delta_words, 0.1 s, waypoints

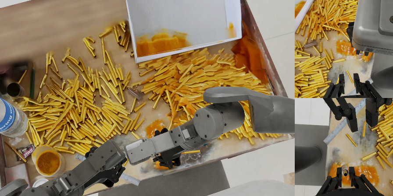R 19 929 76, -44 88 -18, -38 0 93, 14. L -62 879 67, 57 71 42, 60 0 -80, 18. Camera 993, 0 98 22, 100 0 0

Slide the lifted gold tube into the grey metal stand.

R right 0 tipaway 0 close 1 L right 0 tipaway 0 open 1
